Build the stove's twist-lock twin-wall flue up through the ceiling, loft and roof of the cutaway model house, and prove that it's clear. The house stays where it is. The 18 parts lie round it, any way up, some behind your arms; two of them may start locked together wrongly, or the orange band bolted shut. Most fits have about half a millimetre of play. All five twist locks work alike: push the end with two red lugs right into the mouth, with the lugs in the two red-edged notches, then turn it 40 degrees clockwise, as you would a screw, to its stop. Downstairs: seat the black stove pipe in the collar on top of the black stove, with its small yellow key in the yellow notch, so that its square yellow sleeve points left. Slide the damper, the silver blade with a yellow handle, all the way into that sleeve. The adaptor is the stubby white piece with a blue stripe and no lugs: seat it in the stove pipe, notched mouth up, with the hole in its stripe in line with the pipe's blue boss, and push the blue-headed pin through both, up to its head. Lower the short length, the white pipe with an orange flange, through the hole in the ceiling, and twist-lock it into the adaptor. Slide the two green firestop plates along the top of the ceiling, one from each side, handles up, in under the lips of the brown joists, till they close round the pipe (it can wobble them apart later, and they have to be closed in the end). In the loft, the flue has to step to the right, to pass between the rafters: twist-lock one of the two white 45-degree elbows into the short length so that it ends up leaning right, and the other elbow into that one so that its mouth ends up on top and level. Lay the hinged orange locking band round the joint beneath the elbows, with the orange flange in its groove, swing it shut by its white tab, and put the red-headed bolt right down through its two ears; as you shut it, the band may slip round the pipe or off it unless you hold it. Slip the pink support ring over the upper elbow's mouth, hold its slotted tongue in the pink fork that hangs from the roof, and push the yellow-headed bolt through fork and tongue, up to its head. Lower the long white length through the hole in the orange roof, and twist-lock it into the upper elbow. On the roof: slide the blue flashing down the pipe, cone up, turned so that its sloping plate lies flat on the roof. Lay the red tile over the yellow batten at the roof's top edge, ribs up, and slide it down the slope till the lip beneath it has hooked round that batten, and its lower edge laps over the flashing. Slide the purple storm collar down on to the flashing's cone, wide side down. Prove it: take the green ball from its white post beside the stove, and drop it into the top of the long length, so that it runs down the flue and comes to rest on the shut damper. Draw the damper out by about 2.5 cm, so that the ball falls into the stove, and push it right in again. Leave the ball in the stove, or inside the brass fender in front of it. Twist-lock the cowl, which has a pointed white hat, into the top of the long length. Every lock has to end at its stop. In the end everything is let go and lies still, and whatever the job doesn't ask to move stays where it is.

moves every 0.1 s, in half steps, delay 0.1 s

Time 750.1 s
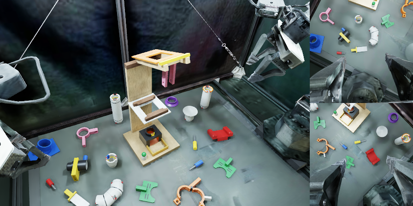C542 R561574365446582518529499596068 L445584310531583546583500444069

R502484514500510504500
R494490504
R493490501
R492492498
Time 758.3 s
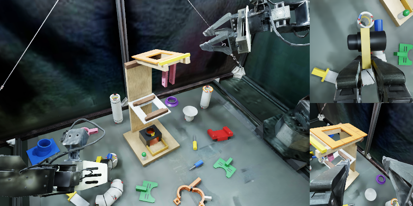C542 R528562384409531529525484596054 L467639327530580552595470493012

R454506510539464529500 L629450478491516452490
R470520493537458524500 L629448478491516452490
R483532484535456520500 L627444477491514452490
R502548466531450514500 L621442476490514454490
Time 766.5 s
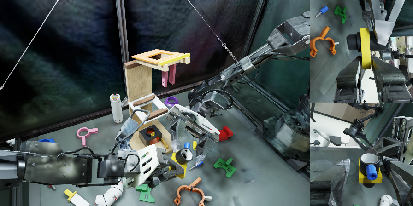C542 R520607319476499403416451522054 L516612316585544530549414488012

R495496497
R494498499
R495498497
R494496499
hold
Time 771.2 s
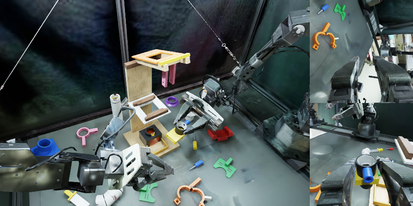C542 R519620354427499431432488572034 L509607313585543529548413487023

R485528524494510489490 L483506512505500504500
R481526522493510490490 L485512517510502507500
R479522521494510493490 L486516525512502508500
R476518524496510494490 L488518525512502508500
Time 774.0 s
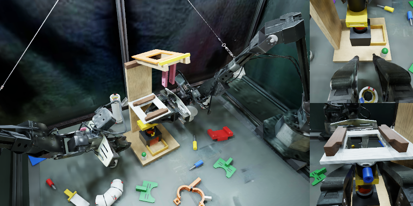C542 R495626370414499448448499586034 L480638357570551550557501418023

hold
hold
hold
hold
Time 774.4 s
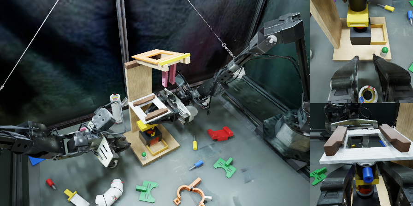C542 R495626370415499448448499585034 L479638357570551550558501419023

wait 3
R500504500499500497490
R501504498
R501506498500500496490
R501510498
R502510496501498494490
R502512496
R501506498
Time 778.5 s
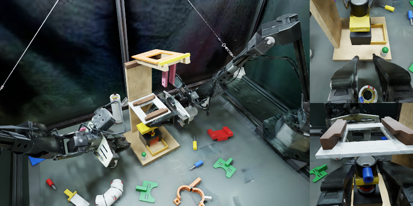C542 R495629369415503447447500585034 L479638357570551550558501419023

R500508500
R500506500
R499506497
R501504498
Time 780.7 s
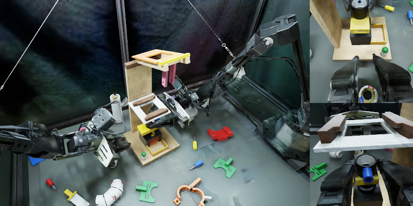C542 R495631369415503447447501585034 L479638357570551550558501419023

R498514504
R497510505
R497504505
R498498504
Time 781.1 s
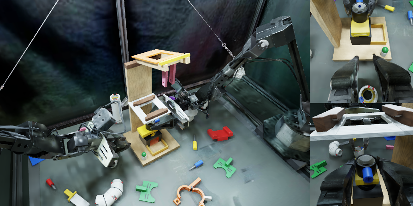C542 R495633369416502446446501584034 L479638357570551550558501419023

hold
R498500504
R498500504
R498500504
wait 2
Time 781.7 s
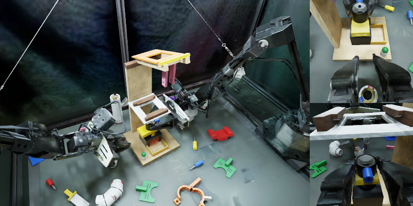C542 R495633369416503446446500584034 L479638357570551550558501419023

hold
hold
R499502502501502498514
R499502502499502497512
R497500501500502500510
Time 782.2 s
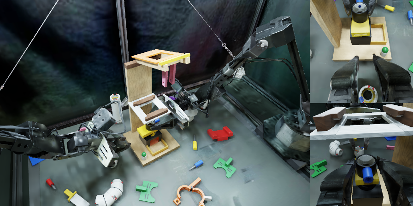C542 R495633369416504446446500584043 L479638357570551550558501419023

R499496502
R500496500
R500494500
R500496500
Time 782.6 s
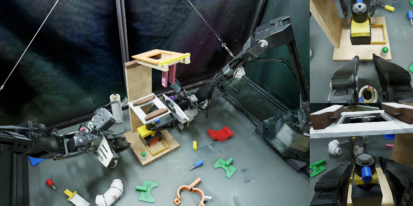C542 R495633369416503446446500584044 L479638357570551550558501419023

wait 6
R505500503 L464498507510514502515
R511500505 L430496514520528505515
R514498508 L402502503521536507509
R515498511 L401508485518540508500
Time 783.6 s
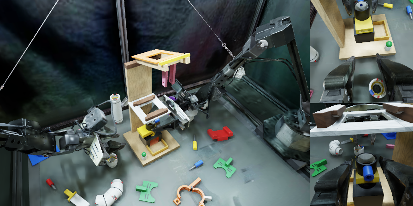C542 R496634369416503446446501584044 L470637359575548546547509412037

R515496516 L424518460514550508500
R515494516 L441522446509558509500
R515492516 L452522441505562509500
R517494515 L456524442501562507500
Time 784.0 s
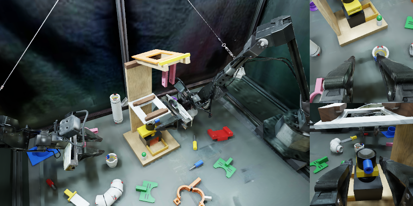C542 R499634371416503446446501584044 L458640351584550523517517403037

R518494517 L449528439497560507500
R520492518 L442528436494560508500
R524492520 L429528430490558508500
R528492521 L417528427485558509500
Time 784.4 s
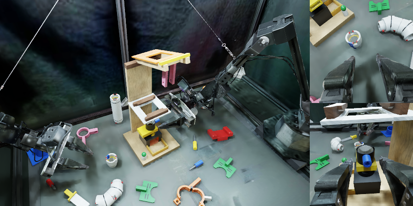C542 R502634373416503446446501584044 L449645339584554490480513403037

R518494517 L416524435485548509500
R510494511 L421520442485542509500
R505494504 L435512455488532508500
R503496503 L444508463489526506500
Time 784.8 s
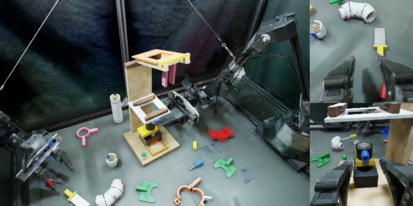C542 R504634375416503446446501584044 L435649329575556464455502411037

R501496503 L466504478492516503500
R500494504 L484502491497508501500
R501494503 L495500497
L497500503
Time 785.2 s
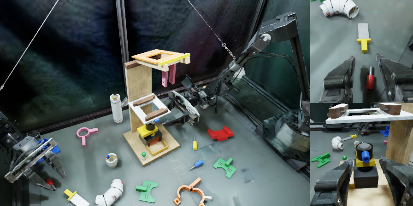C542 R504633375416503446446500584044 L431649326571556457449498414037

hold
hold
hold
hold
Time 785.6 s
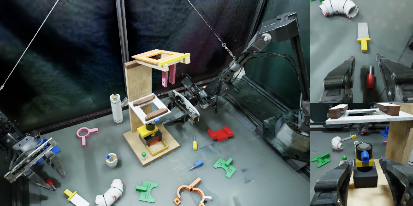C542 R504633375416503446446500584044 L431649326571556457449499414037

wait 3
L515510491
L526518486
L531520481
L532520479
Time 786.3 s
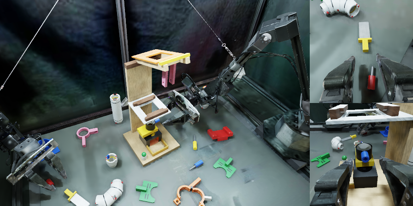C542 R504633375416503446446500584044 L433651326571556458449500414037

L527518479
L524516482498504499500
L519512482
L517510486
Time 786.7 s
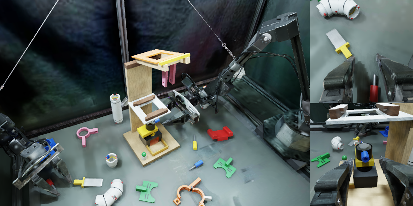C542 R504633375416503446446500584044 L436654324571556458448500414037

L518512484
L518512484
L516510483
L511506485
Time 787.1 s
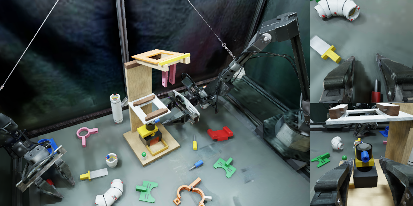C542 R504633375416503446446500584044 L438655323571556458449501414037

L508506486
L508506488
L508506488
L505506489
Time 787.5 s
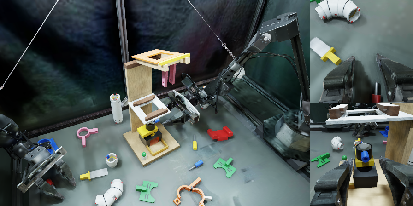C542 R504633375416503446446500584044 L439655323572555458449501414037

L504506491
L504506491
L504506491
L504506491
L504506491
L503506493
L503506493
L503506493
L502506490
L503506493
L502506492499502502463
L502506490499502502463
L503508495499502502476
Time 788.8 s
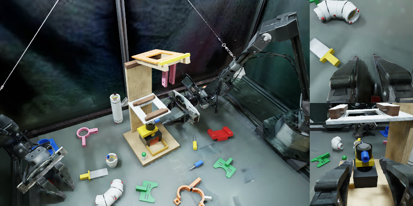C542 R504633375416503446446500584044 L439655322572555457448500414005

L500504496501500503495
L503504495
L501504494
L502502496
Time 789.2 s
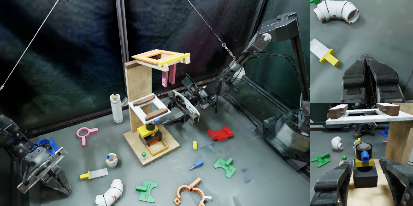C542 R504633375416503446446500584044 L439655322572555457449500414000

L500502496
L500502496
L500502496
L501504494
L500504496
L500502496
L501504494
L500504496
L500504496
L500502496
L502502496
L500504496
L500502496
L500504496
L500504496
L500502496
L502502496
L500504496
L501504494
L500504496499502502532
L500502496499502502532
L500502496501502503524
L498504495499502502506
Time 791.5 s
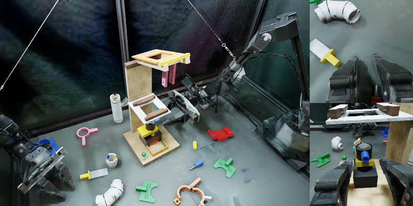C542 R504633375416503446446500584044 L439655322572555458449501414030

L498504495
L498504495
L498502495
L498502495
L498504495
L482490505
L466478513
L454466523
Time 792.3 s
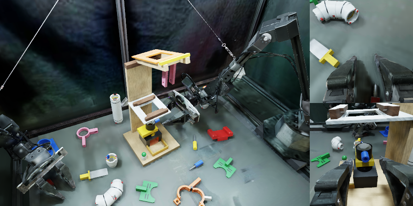C542 R504633375416503446446500584044 L437654322571555455447500415031

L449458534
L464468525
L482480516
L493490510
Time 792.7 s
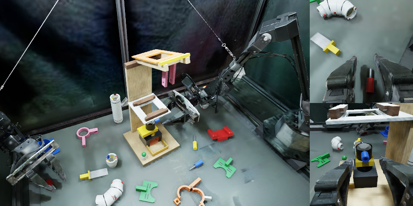C542 R504633375416503446446500584044 L432650325571555455447499415031

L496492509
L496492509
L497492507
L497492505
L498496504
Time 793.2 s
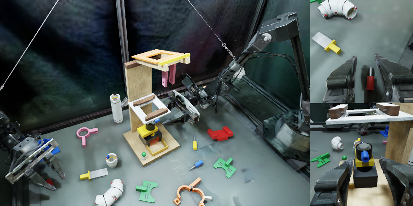C542 R504633375416503446446500584044 L431649326571555456447499415031

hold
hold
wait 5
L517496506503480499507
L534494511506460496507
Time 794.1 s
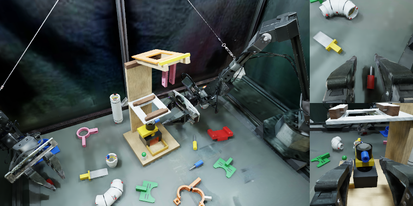C542 R504633375416503446446500584044 L432649327572556459451501413034

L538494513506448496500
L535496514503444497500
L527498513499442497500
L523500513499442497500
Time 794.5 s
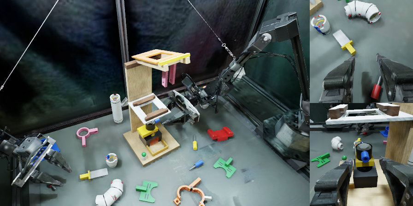C542 R504633375416503446446500584044 L438647330582555487481505402037

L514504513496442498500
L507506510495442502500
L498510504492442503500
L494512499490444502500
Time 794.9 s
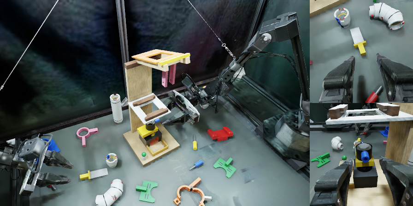C542 R504633375416503446446500584044 L439647334581556516517504401037

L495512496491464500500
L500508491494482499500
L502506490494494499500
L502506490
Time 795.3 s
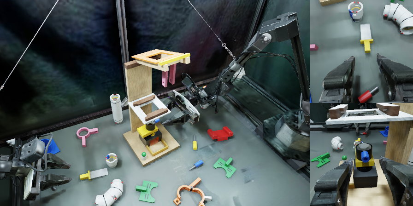C542 R504633375416503446446500584044 L438648334578557528532502405037

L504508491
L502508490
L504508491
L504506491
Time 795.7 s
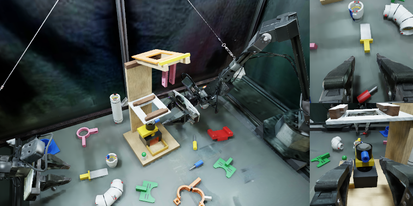C542 R504633375416503446446500584044 L438648334577557527533501406037

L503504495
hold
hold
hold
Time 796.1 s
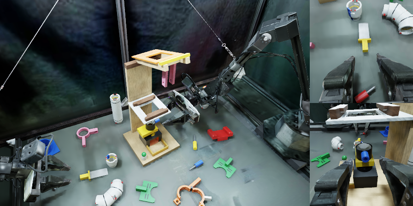C542 R504633375416503446446500584044 L438648333578557527533500406037

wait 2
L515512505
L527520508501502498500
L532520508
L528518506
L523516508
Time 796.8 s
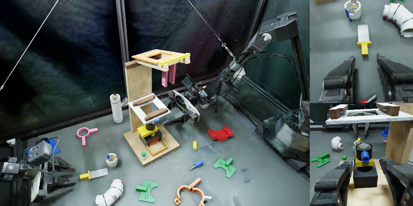C542 R504633375416503446446500584044 L442652334578556526532500405037

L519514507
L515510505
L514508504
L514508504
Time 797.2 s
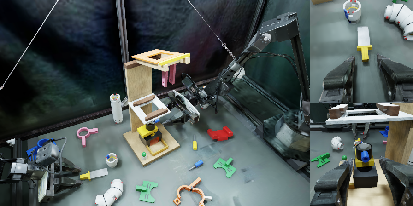C542 R504633375416503446446500584044 L445654335578556526532499405037

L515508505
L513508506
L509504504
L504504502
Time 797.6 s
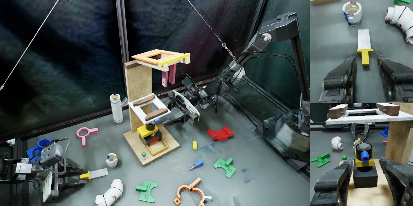C542 R504633375416503446446500584044 L447655336579556527533499406038

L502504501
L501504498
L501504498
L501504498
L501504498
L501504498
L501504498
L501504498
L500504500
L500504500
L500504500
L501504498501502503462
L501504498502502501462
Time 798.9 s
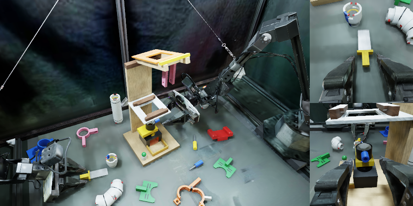C542 R504633375416503446446500584044 L448655336579555526532499405025

L497504501501500503476
L497502503501500503491
L497502503499500502491
L495502502499498502491
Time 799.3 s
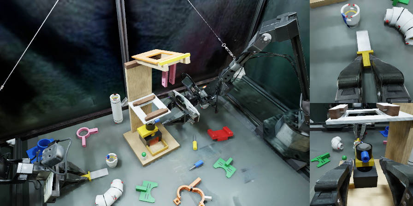C542 R504633375416503446446500584044 L448655335579555526532500405010

L495502502
L495502502
L497502503
L497502503
L495502502
L495502502
L497502503
L494502504
L494502504
L497502503
L497502503
L496502500
L495502502
L497486501
L499470502500500500491
L499462502
L501460503
L500464504
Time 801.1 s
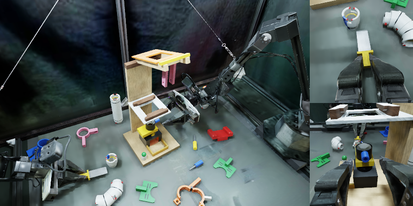C542 R504633375416503446446500584044 L448651335579556525532498405010

L502468505
L500470504
L499470506
L499470506
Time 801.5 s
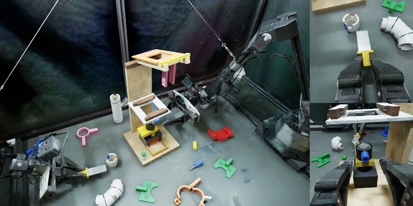C542 R505633375416503446446500584044 L448647335579556525532498405010

L498470508
L502474514505498498491
L506478520507498499491
L511482525507496499491
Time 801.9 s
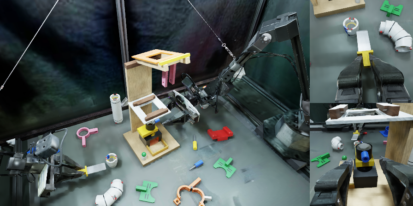C542 R505633375416503446446500584044 L448644335579556525532498405010

L512482527507494499491
L511484529506494496491
L511484529506494496491
L513486530506494496491
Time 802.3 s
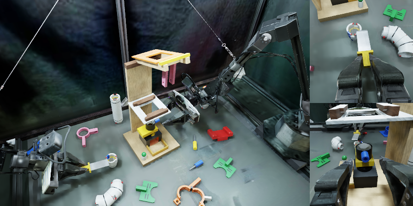C542 R505633375416503446446500584044 L450643337579554528534499406010

L513488530505494498491
L522486534507494499491
L524484539508492497491
L536480547509490495491
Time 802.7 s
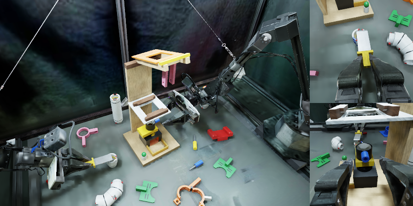C542 R505633375416503446446500584044 L454642341578553532537501407010

L543478550507488494491
L547476550507486494491
L550476549506486492491
L549476547506486492491
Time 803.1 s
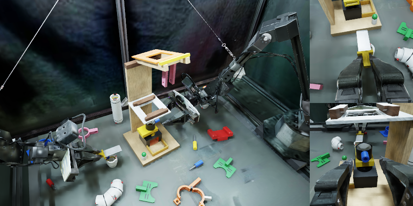C542 R505633375416503446446500584044 L461640347577550539544501410010

L551476543506486492491
L545478536503488493491
L540480532503490495491
L532482530504494495491
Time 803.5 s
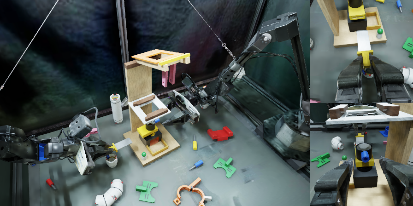C542 R505633375416503446446500584044 L469638352576548544550500413010

L528484530504496495491
L517486525
L510486518
L504486515
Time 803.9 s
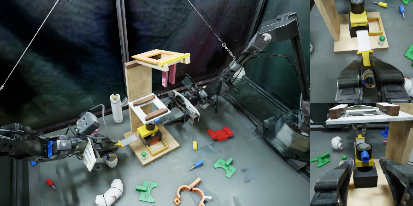C542 R505633375416503446446500584044 L472638354576547545551499414010

L505484513
L505484513
L506486511
L502488510
